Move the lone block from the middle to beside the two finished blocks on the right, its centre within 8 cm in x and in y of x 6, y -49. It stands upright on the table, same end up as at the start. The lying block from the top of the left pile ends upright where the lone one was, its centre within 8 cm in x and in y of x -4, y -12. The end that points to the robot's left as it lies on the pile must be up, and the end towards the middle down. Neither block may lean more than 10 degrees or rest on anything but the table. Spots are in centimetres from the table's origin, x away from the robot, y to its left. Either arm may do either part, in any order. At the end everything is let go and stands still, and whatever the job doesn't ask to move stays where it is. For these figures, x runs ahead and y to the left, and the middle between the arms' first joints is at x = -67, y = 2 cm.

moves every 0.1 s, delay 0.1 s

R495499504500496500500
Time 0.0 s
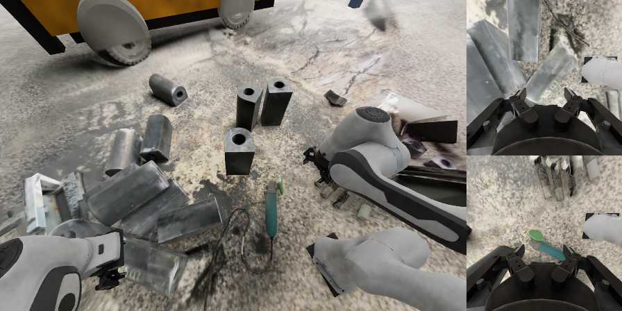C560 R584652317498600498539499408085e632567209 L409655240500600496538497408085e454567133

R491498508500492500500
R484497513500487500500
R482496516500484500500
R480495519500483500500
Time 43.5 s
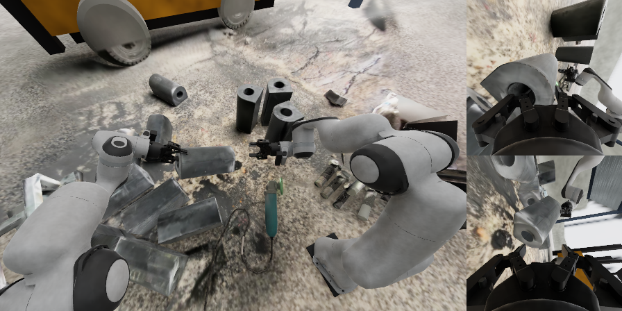C560 R524684365401511504490402518079e603580294 L441666346580558513555420523044e422592229

R528491491500498490500 L499497501
R517494494500498494500 L499497501
R513496494499498495506 L499497501
R513499494499498495506 L499497501
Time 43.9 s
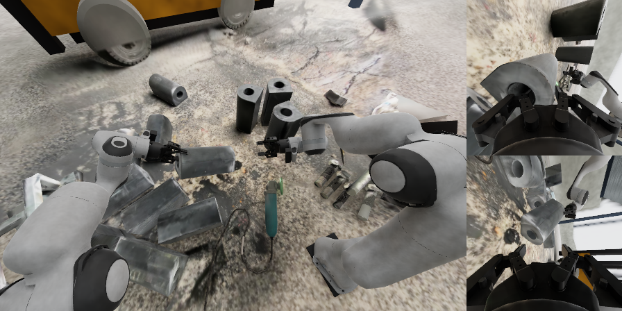C560 R534680363403523501478404519082e607573285 L441666346580558513555420523044e422592229

R516495496500499495500 L499497501
R512494495500499497500 L499497501
R508499494499499497500 L499497501
R507501495499499497500 L499497501
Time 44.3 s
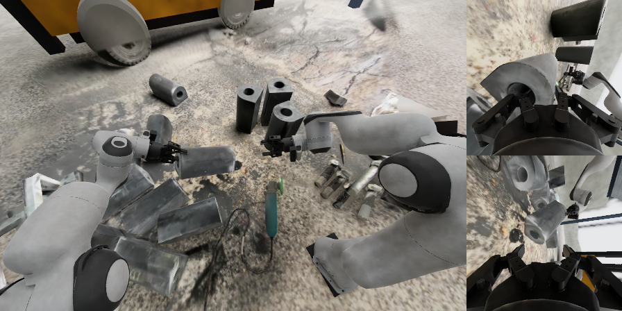C560 R539678362404528500472406519085e608571282 L441666346580558513555420523044e422592229

R508498496 L499497501
R508498496500499498500 L499497501
R508499496500499497500 L499497501
R506499496 L499497501
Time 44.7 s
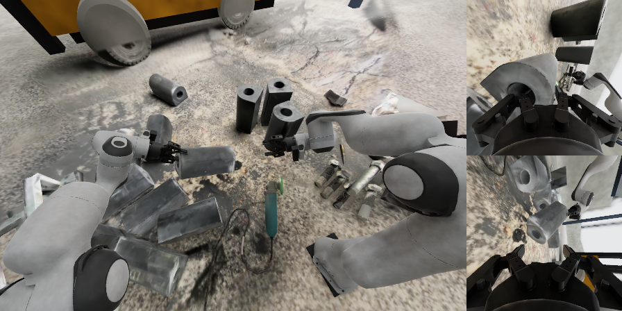C560 R542676362405532499469407519085e609570280 L441666346580558513555420523044e422592229

R503500497 L499497501
R501502496 L499497501
R500503497 L499497501
R500502498 L499497501
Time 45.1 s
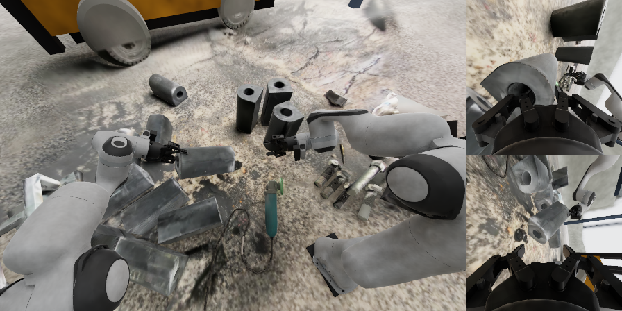C560 R542676362405533500468407519085e609569279 L441666346580558513555420523044e422592229

R500502498 L499497501
R500502498 L499497501
L499497501
L499497501
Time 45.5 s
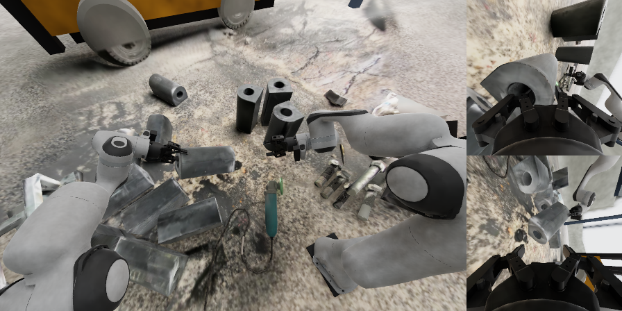C560 R542676361405533499468407519085e609569279 L441666346580558513555420523044e422593229

L499497501
L501495503500502501490
L504494506500504502490
L509492509501506505490
L513492510502507507490
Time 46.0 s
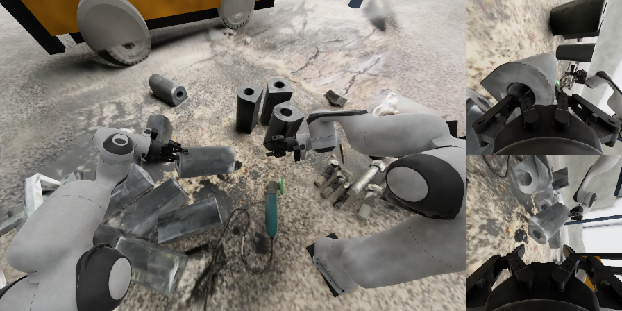C560 R542676361405533499468407519085e609569279 L442665347579560509558421519043e423594230

L519492510503509509490
L523493511503511511490
L526495511503511511490
L528498510503511512490
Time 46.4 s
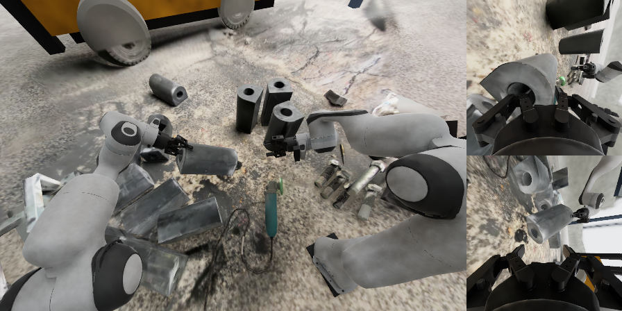C560 R542676361405533499468407519085e609569279 L450659351569572500572431504043e428597233

L529501508504511511490
L530504506504512511490
L530504506504512512490
L530505505503512512490
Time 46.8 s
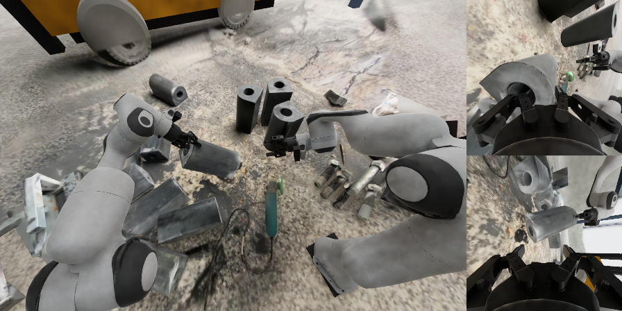C560 R542676361405533499468407519085e609569279 L459655352555583495582445487043e434600236

L531506505503511512490
L529507504503511512490
L529507503503512512490
L530509502503512513490
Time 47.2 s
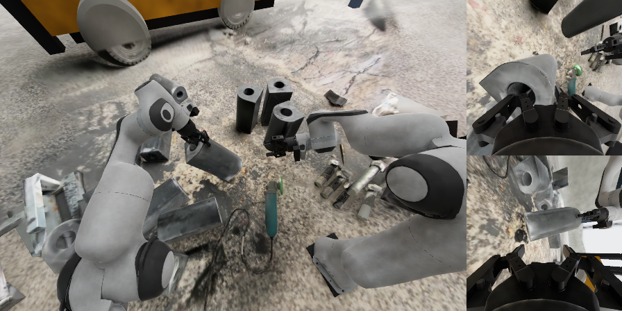C560 R542676361405533499468407519085e609569279 L469653352541591491587458473043e441604238

L530510501504512513490e524519507
L530513500504511513490e525515504
L530515499504511514490
L530518498503511514490
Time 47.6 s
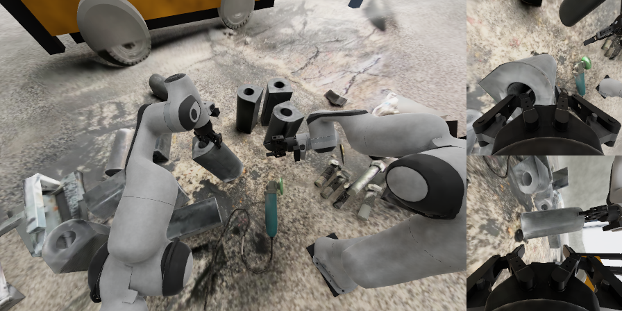C560 R542676361405533499468407519085e609569279 L482652350520598491587478456043e452610240

L530519497503511515490
L529519497503511515490
L528522497504510516490
L526524497504509516490e527497490
